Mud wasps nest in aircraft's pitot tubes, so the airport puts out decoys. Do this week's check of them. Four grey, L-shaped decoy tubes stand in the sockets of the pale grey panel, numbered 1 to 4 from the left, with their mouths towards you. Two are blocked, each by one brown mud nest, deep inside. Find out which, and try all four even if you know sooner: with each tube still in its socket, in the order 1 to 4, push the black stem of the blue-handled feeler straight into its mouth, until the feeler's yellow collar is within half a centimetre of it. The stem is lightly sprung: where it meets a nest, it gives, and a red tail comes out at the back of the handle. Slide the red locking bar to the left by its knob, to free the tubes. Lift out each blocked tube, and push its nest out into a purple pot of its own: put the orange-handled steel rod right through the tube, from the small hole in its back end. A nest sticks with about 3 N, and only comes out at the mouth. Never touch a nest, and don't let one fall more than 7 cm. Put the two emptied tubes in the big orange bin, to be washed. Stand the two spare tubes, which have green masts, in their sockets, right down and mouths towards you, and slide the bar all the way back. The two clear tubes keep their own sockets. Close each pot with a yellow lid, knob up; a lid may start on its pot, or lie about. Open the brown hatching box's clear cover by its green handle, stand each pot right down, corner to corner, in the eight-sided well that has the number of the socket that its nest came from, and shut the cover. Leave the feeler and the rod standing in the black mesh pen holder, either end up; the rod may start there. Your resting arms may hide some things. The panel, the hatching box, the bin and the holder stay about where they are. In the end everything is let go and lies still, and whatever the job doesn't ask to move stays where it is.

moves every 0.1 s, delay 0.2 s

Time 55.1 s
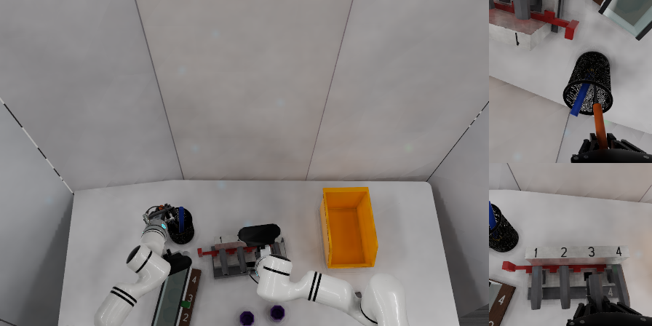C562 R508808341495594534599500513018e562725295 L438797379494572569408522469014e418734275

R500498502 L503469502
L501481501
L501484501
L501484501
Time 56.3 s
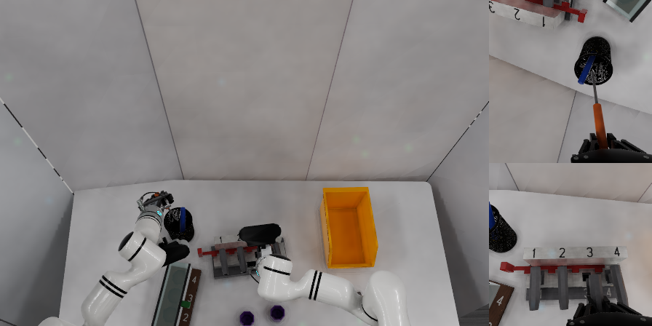C562 R509808341496594534599500513018e562724296 L439777379494572569407522469014e414725278

L502494501
Re500495502 L501496502
Re500495502 L501497502
L501498501
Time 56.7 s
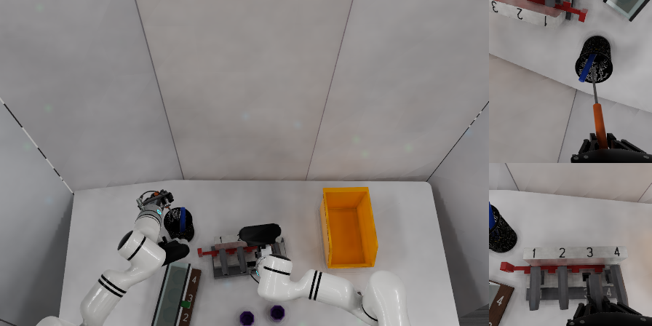C562 R509808341496594534599500513018e562724296 L439775379494572569407522469014e414724278

L501498501
L501498501
hold
hold
hold
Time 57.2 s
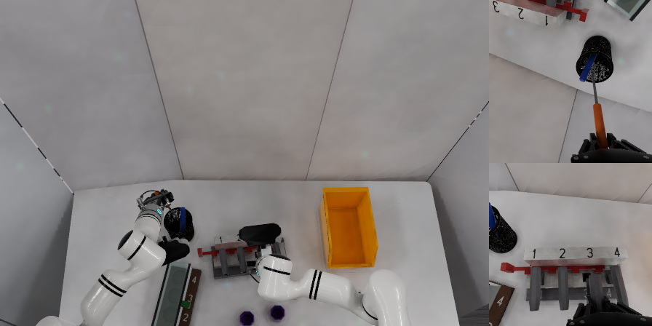C562 R509808342496594534599500513018e563723297 L439775379494572569407522469014e414724278

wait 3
R500503496502494502490 L509501488497500494490
R500505491504487503490 L519501476494501488490
R504506493503490502490 L514503479494501490490
R504505494503490502490 L512507479494501490490
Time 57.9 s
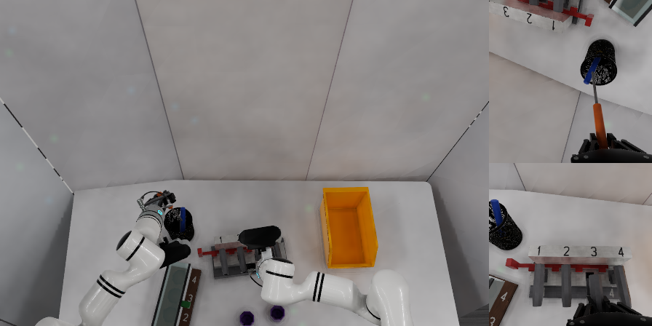C562 R508808340492593536598501520018e565723296 L443774376499573568409527469014e413724278

R502505492504487503490 L517510474494501487490
R503505493503491502490 L513510478495501490490
R504505494503491502490 L512512479494501490490
R502505491504487503490 L517514475493501488490
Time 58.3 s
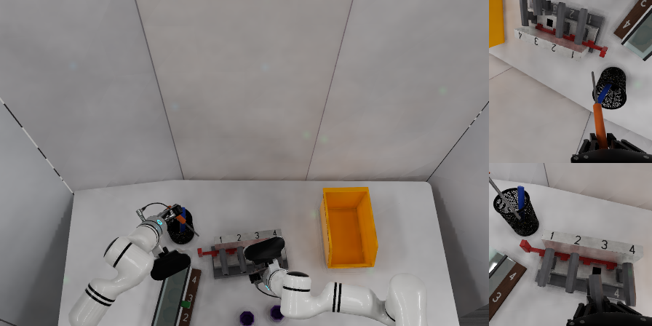C562 R508810337482591538593503536018e575726295 L450776367512578562413539469014e410725274

R504505493503490503490e522509491 L514513479495500490490
R504505494503489503490e522509489 L515514479495501489490
R502506491504486504490 L518517476493502485490
R503506493503491502490 L513514482494501489490
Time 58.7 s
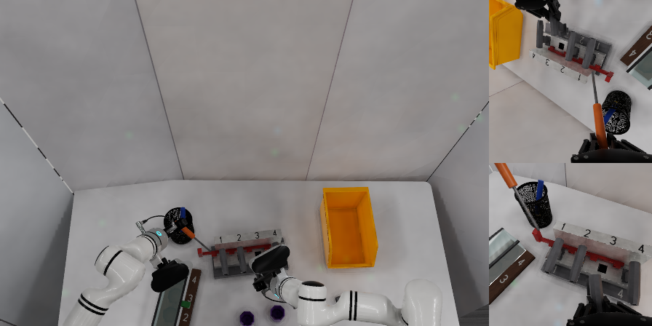C562 R508812333472588539586505551018e583728292 L455780359525579556419549466015e408728269

R504505493503491502490 L511516484494500489490
R501505489505485504490 L515519482493501485490
R504508488505484504490 L513527480491500482490
R504507489505484504490 L513527483492500482490
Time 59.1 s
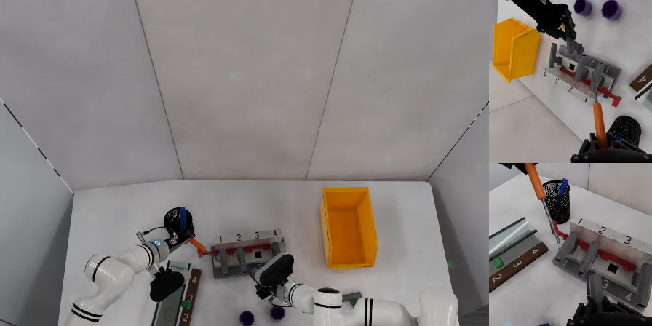C562 R508814329461584537575505566018e591730289 L461786351540578548428559464015e408732264

R503506489505484504490 L512527484492500483490
R505507490505486504490e515497492 L512525486492500484490
R504505495503492502490e509500494 L508516491494500490490
R504506493501496501490 L508513492497500496490
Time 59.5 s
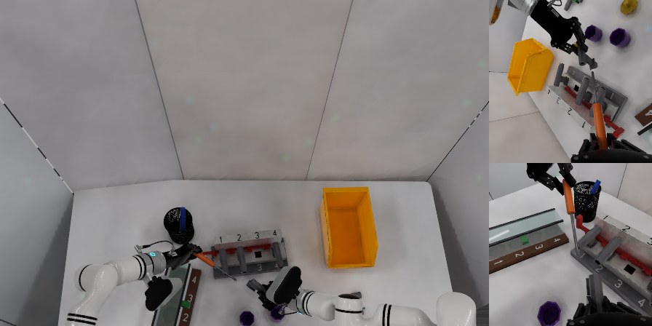C562 R509817324448579532555503583018e599728285 L466797345558571539442570459015e410739260

R502506490501496501490 L508512493
R503508489501496501490 L507515492
R502505494 L504509495
R502505497 L506506496
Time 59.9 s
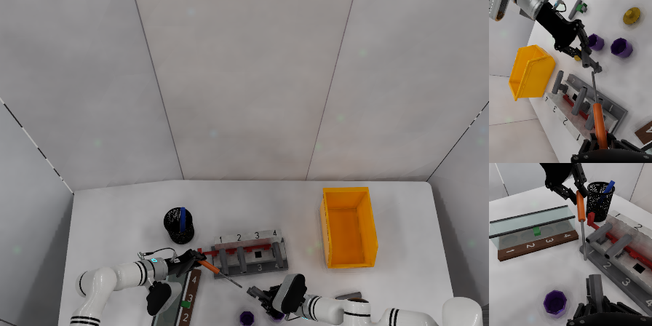C562 R509819320443577530548502588018e602729283 L468802342562569536446572456015e413742259

R502505497 L507505495
R501506497e502510491 L507505494
R501505498e501510491 L505504496
R501506497 L505504496
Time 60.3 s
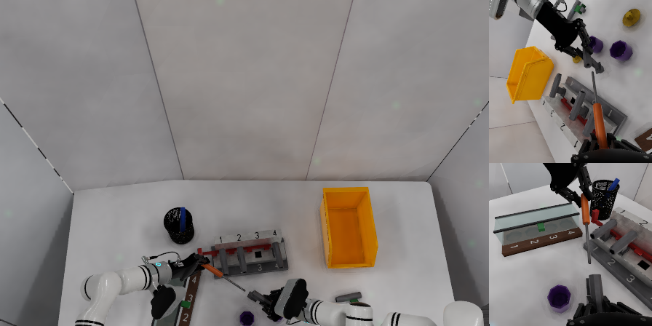C562 R510821318443576529547501588018e603730281 L471804340562569536446572456015e414743257

R501505497 L506504496
R501505498 L506504496
R501503500 L504503497
R501502501 L501502498
